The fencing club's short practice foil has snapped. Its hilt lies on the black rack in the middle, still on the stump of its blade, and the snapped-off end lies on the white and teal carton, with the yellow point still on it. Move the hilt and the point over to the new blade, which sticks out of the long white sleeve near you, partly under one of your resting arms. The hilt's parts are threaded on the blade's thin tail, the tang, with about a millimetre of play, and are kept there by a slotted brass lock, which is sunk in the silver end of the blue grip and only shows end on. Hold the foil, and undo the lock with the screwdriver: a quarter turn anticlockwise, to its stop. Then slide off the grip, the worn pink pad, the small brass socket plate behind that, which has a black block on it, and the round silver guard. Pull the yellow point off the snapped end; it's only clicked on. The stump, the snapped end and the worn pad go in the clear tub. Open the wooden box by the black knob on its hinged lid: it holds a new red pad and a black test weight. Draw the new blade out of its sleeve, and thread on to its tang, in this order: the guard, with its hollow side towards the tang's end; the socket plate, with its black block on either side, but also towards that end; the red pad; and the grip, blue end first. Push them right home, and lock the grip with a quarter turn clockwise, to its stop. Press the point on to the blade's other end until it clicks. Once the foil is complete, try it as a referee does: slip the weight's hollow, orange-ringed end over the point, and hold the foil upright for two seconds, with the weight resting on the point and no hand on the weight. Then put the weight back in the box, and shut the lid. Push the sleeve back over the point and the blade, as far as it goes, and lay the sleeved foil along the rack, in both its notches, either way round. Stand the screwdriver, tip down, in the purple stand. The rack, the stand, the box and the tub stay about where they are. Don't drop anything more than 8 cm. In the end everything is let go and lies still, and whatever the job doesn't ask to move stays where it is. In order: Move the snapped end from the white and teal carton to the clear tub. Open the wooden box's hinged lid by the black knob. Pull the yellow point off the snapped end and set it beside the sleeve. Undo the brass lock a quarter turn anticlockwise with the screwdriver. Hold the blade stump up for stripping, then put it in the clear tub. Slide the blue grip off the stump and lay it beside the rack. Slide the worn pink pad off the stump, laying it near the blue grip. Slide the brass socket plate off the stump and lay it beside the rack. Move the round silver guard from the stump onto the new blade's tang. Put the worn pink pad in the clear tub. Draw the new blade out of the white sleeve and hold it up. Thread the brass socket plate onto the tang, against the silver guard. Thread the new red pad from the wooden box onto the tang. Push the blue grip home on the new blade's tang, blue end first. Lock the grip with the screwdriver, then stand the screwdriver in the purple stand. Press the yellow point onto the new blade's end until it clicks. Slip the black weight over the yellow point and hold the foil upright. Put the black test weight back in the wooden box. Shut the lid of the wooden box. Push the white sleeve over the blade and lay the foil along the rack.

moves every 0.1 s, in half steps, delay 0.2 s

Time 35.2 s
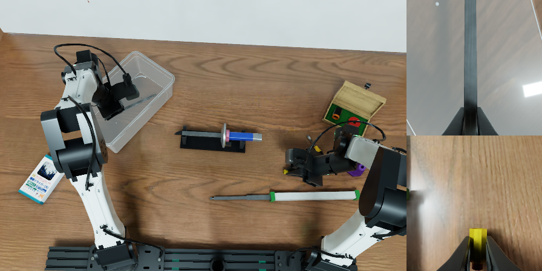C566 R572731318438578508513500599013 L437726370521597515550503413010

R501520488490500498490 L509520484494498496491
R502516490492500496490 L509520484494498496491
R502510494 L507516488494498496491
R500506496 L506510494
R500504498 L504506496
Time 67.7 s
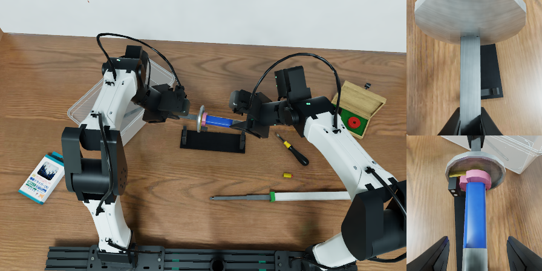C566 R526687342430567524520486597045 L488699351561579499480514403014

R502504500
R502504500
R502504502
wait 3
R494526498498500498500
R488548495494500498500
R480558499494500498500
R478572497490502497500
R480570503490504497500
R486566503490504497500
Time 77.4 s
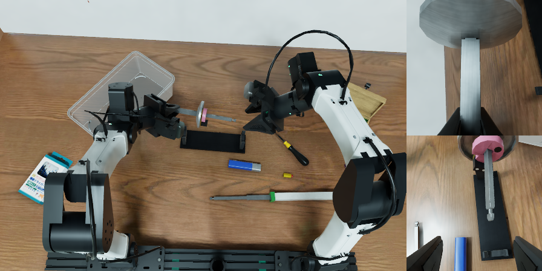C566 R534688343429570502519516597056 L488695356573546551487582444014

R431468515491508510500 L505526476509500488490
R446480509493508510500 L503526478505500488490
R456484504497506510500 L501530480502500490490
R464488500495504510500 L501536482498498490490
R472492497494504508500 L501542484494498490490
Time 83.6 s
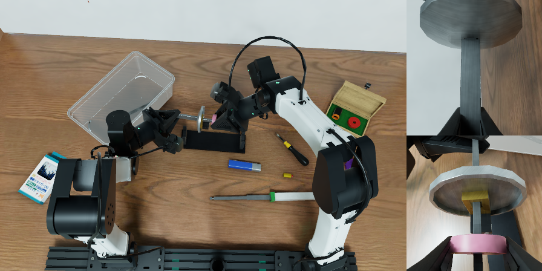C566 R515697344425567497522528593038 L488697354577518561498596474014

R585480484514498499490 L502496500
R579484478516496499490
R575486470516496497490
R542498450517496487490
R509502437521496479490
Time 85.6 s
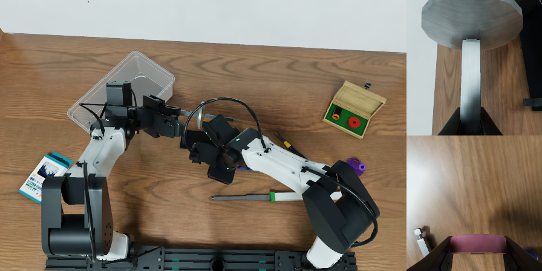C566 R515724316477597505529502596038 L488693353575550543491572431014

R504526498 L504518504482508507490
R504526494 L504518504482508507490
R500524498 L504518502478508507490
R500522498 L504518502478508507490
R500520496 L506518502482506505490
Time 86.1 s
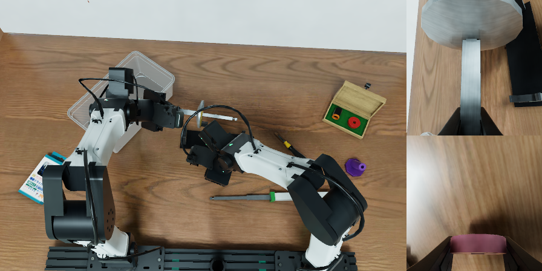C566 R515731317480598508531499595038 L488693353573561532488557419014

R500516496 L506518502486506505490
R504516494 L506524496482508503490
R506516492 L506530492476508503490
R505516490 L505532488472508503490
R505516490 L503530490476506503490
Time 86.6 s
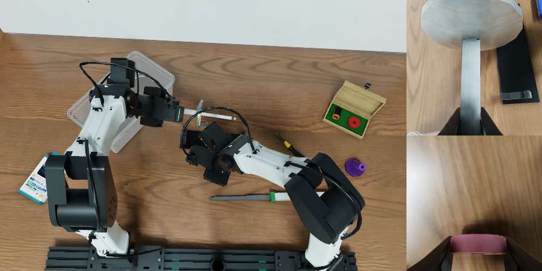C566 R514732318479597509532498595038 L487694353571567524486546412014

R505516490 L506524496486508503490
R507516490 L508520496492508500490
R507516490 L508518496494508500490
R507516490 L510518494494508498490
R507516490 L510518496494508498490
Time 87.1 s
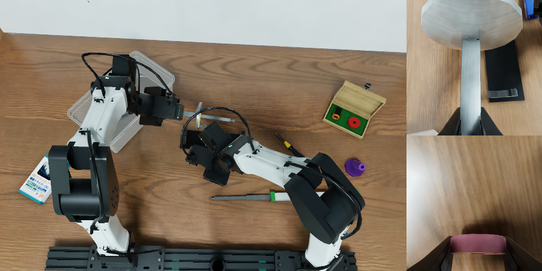C566 R514732319478597510532498595038 L486696352569570517486536408014

R507516490 L510518494494508498490
R507516490 L508516494496506498490
R507516490 L506506496
R507516490 L504502498
R507516490 L504500498
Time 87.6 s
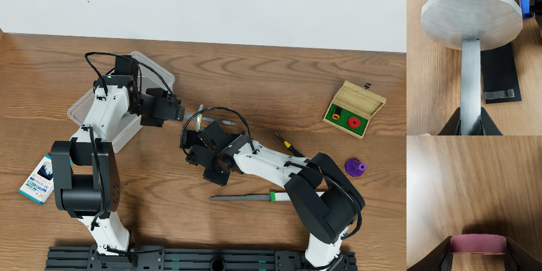C566 R514732319478597510532498595038 L487698352569571514483534407014

R507516490 L504500498
R507516490 L504498498
R507516490
R507516490
R507516490
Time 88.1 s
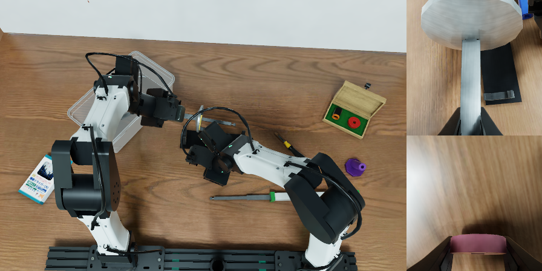C566 R514732319478597510532498595038 L487698352569571513483534408014

R507516490
R507516490
R507516490496500498521
R507516490496500498521
R507512490498500498514
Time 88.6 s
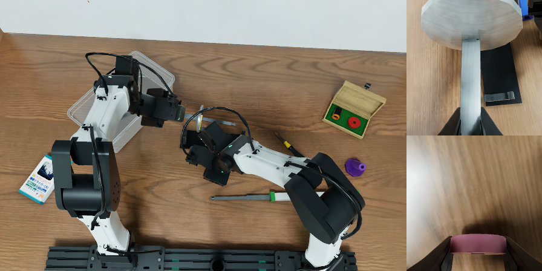C566 R514732318478597510532498595041 L488698352570570513483534408014

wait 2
R502496498
R494462506504500504500
R487428517508500508500
R489384525515500513464
R490344539523500521464
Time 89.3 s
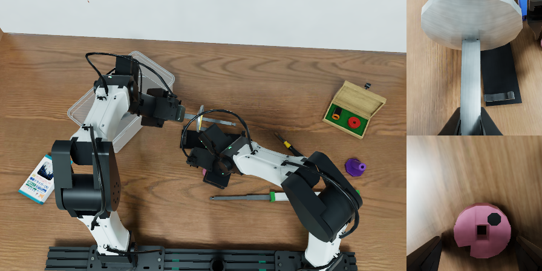C566 R515734317481598507532499595058 L488698352570570513483534408014

R480354549527500525483
R489366551532494530500
R504388540532488530500
R510384540536482534500
R510378536538478538500
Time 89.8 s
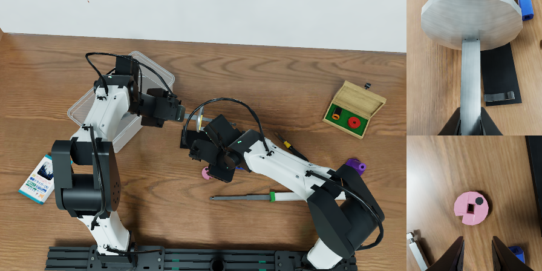C566 R516719319475596513532495595022 L488698352570570513483534408014

R508378534540476540500
R507380530540474540500
R505382526540474538500
R505380524540472538500
R495402524536474536500
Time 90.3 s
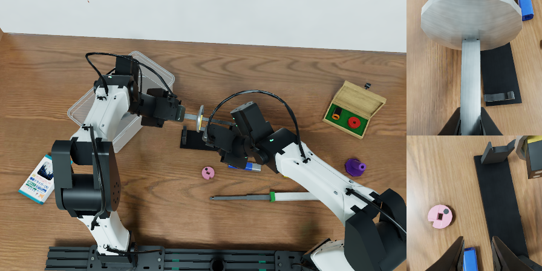C566 R519703328454583531527480594022 L488698352570570513483534408014

R485424523530476531500
R481444517523478525500
R478460507515482517500
R480476503509488512500
R482486501504490508500
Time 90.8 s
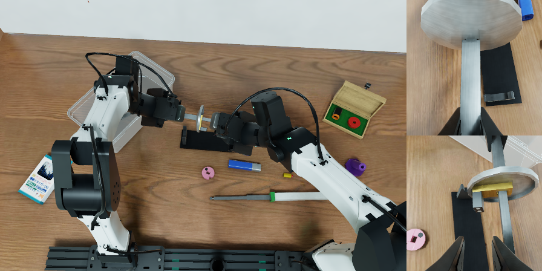C566 R517691335437567539522467592022 L488698352570570513483534408014

R482486501504492506500
R480484501506492506500
R478482501506492508500
R478480499506494508500
R484478499506494506500
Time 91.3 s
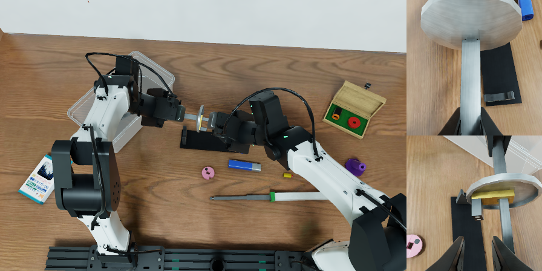C566 R515693337435566538521467592022 L488698352570570513483534408014

R488476497504494506500
R492476498504496506500
R492476498504496506500
R494474498504496506500
R494474498504496506500
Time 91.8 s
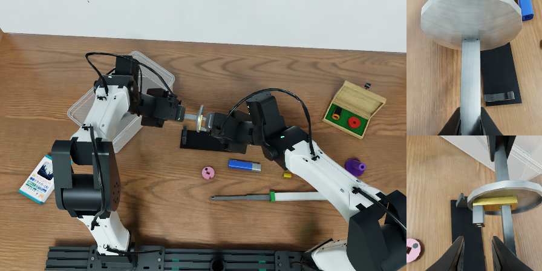C566 R513694337434565538520466592022 L488698352570570513483534408014

R492474498504496506500
R494476498504496506500
R496478500506498504500
R496478502506498504500
R498480502506500502500
R498480502
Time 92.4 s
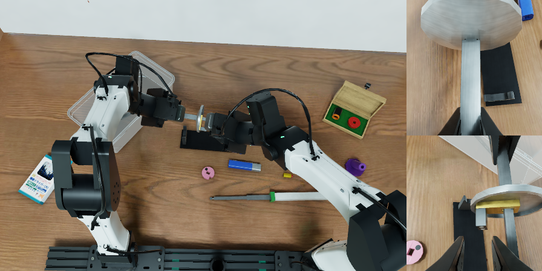C566 R513693336433565536519467593022 L488698352570570513483534408014

R498482504
R498488504
R498494504
R500496504
R500496504
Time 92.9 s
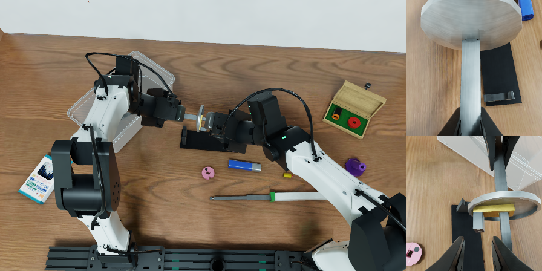C566 R513691336432563537519466592022 L488698352570570513483534408014

hold
hold
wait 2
R494516506
R487528511498500500500
R479544515
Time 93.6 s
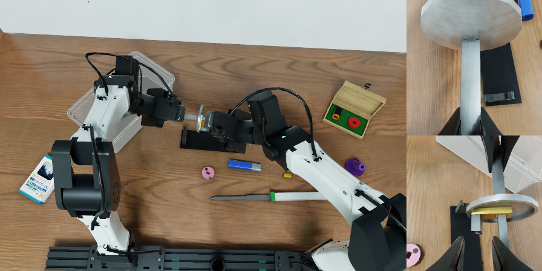C566 R512690337432562538519465592022 L488698352570570513483534408014

R477564515492500498500
R481570513490502497500
R485564511488502497500
R494556504488504495500
R500548500488504495500
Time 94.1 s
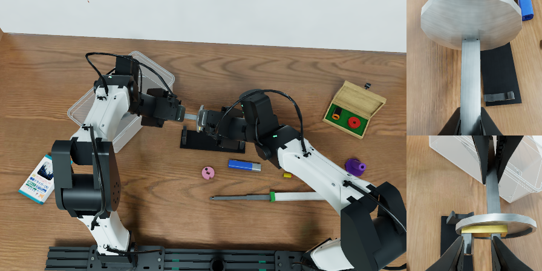C566 R507693340430559540518461590022 L488698352570570513483534408014

R502536500490504497500
R502536500490502497500
R502536500490502497500
R502534500490502497500
R502530498492502496478
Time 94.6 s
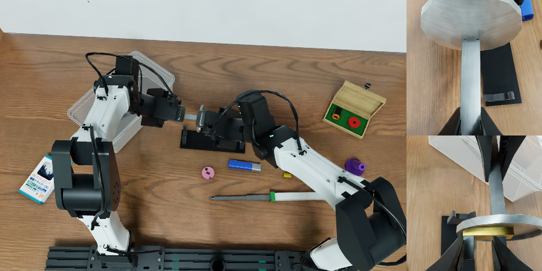C566 R507695341430560539518462591022 L488698352570570513483534408014

R504524498492502496478
R506520500494502496494 L504498498
R508516502 L504496498
R508516502 L506496498
R506514500 L506494500
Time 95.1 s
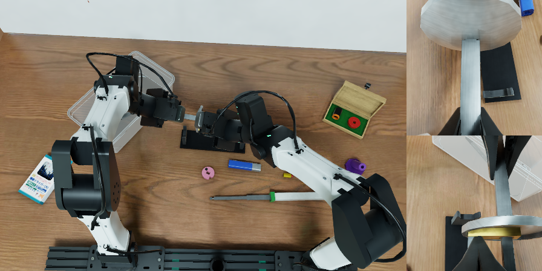C566 R506697340430561537518464592000 L487699352568572513482533407014

R506512500 L506494500500502494490
R506510500 L506494500500502494490
R526502499500504498500 L506492500500502494490
R548490498504504500500 L506492500
R570492493 L506490502
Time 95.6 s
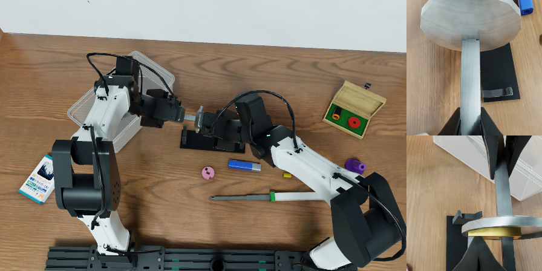C566 R506697340430561537518465592000 L487699352568572513482533407014

R587494488504504498500 L502492502
R589496484506502498500 L498496504
R569472479512494503500 L490504506502498508490
R559454475516490507500 L486508509503496512490
R555452473516486509500 L484508509503496512490
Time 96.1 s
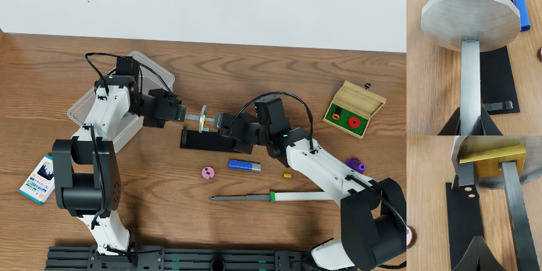C566 R521703340436567538523470592000 L489697351574567511483533407014

R555458469516484509500 L486508507503498512490
R555460469516484509500 L488506507504498510490
R549476484509482512500 L492502506504498506490
R546492502503482514500 L496500504
R537512514495480516500
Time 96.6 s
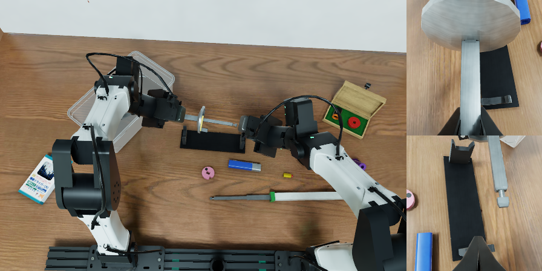C566 R537702337437568539525470592000 L488698351571570511483533407014

R529520525493480518500
R524518531495480520500
R509492526505484518500
R507496528507484518500
R509504530503486518500
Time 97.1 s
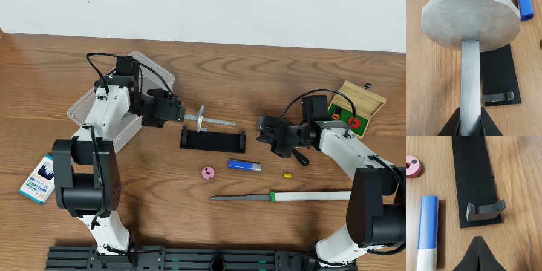C566 R548714338434571524523489597000 L488699352570570513483534407014

R516518533501488518500
R509524526503488516500
R499520524509488516500
R491516516511490515500
R489510511511492513500
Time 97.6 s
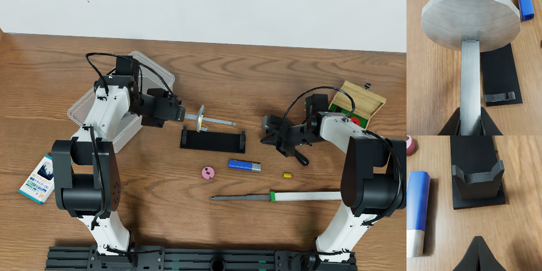C566 R553725340430571513520501598000 L488698352570570513483534408014

R488502509513494513500 L500504498
R488498507513494513500 L500504498
R488496503511494513500 L500502498
R488496501509496514500 L502502496
R490494502511496513500 L502502498
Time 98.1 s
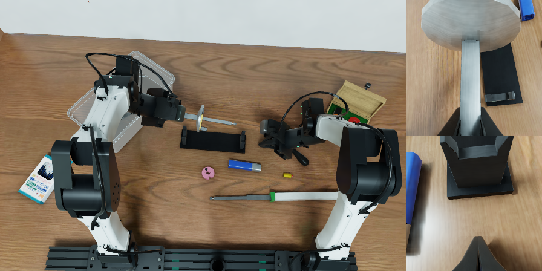C566 R553732340429570510518503598000 L488698352570570513483535408014

R490494500511496513500
R490496498509496514500
R490500498509496512500
R490502497508496510500
R492502494506496508500
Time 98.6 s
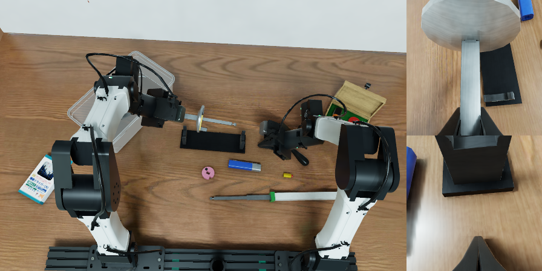C566 R552734341428568511517502598000 L488698352570570513483534408014

R494502492504496506500
R494502492504496504500
R496502492504496504500
R496502492504496504500
R496502492
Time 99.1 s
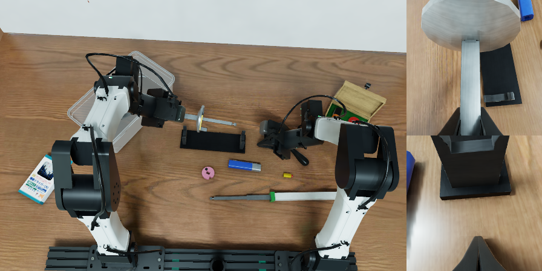C566 R552734342426566512517501599000 L488698352570570513483534408014

R496502492
R498502494
R500502496
hold
hold
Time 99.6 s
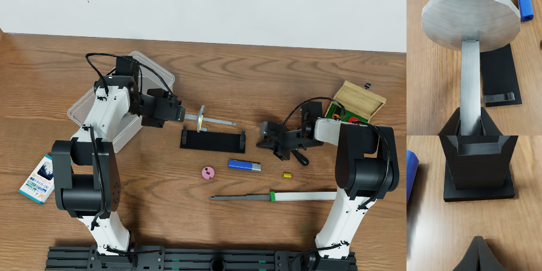C566 R551734341425565512516499599000 L488698352570570513483534408014

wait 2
R500470510504502498523
R503438520510502498523
R494406504510500498515
R484372491514500499500
R463352480528500501500
R442354463534500500500
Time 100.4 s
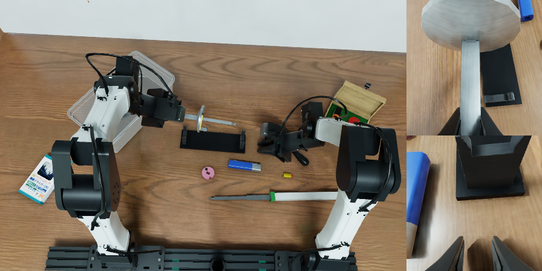C566 R552731338426567510516503599023 L488698352570570513483534408014

R422364460534502502500
R412368470534506502500
R407370483530508503500
R405374489526510503500
R404372511526512505500
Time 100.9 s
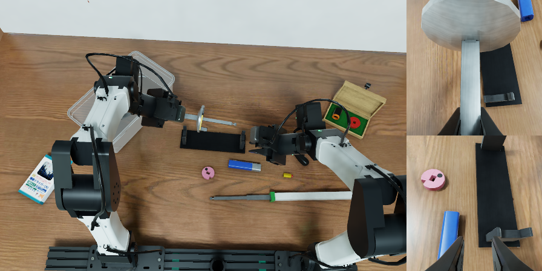C566 R539709331428566522512481597023 L488698352570570513483534408014

R403368525526514507500
R416396538522514507500
R430412546520512509500
R448438539512510507500
R454454532508508506500
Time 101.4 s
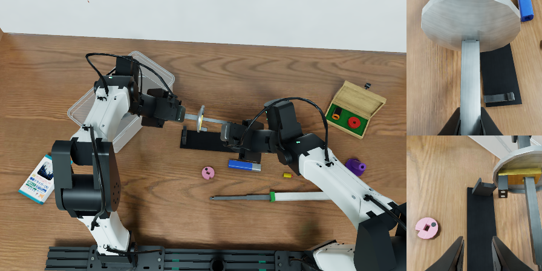C566 R521696331430564532513468594023 L488698352570570513483534408014

R459452528510506507500
R465448526512504509500
R469446526511502511500
R471450525511502511500
R471450523511502511500
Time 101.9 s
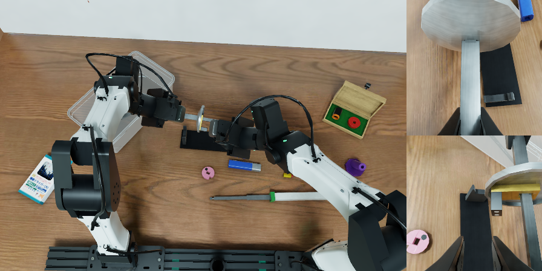C566 R516698334433566534516468593023 L488698352570570513483534408014

R471450521511502511500
R469452522511500511500
R473448519511500511500
R477444517510500509500
R477438517511500511500
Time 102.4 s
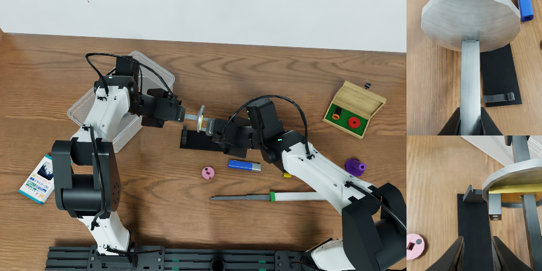C566 R514701336434566535517468593023 L488698352570570513483534408014

R477436517513498511500
R477438515511498511500
R477438515511498511500
R482450509508498510500
R488466503506498508500
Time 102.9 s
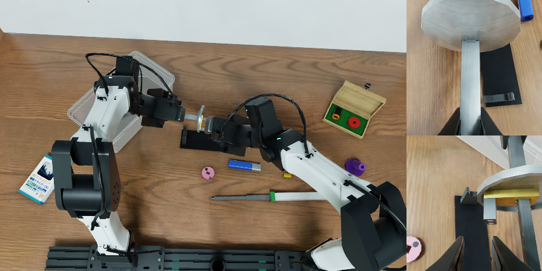C566 R513699337433565536518467593023 L488698352570570513483534408014

R494476498504498506500
R494478498504498506500
R496478498504498504500
R496482498
R498488498
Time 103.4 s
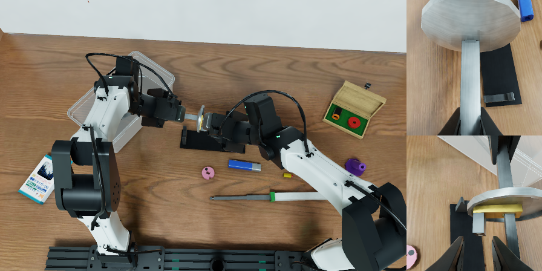C566 R511696338432563537519466592023 L488698352570570513483534408014

hold
hold
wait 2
R496516502498500500500
R492526504498502502500
R492534504
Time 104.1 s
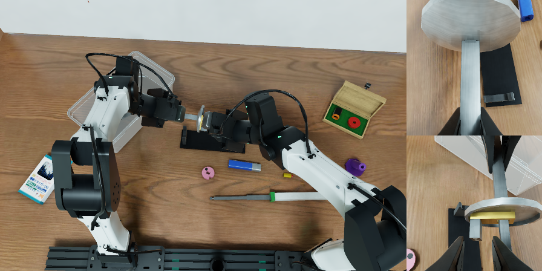C566 R511693338431561538518464592023 L488698352570570513483534408014

R494550500492502498500
R496562498488502497500
R496570498486502495500
R502568494486502495500
R502566494486502493500
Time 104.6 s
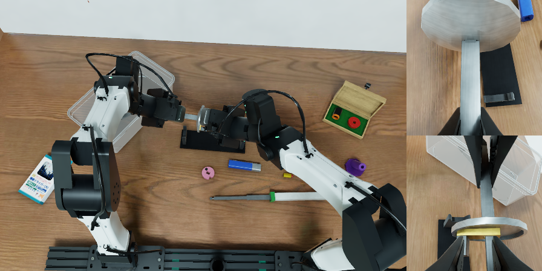C566 R508691341428556541520460589023 L488698352570570513483534408014

R500566496486502493500
R498568498486502493500
R502562498488502493500
R506552496490502495500
R506548496490502495500
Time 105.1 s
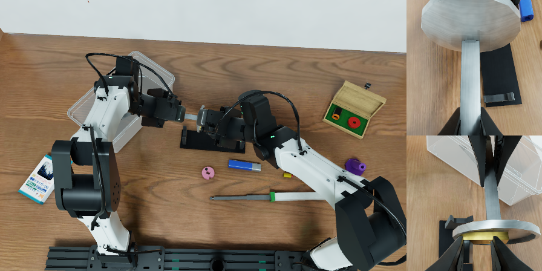C566 R506694341428556540520462590023 L488698352570570513483534408014

R508548494490502495500
R508550494490502493500
R508544494490502495500
R508536494492502494500
R508534494492502494500
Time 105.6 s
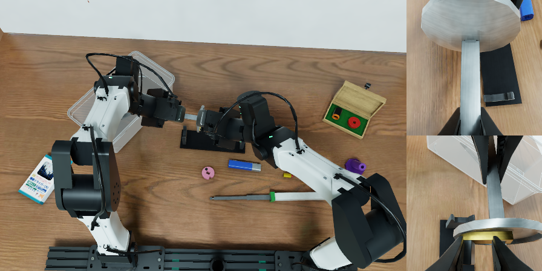C566 R506696342428557540520462590023 L488698352570571513483534408014

R508528496494502494500 L504496498
R508522500496502494500 L504494498
R508518500496502496500 L504492498
R502492506
R500484506 L502496500
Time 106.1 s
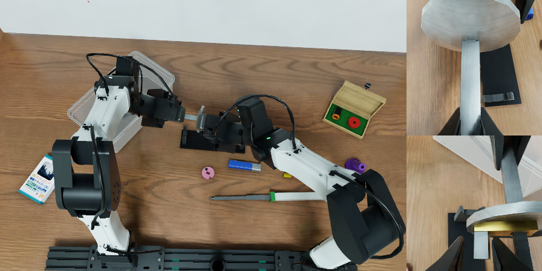C566 R507701340429561536519467592023 L488699352570570513483534407014

R500484506 L502496500
R500484506
R500486506
R498486504
R498486504
R498486504
R498486504
R498486504
R498488504
R498486504
R498488502
R498490502
R498492504
R498494504
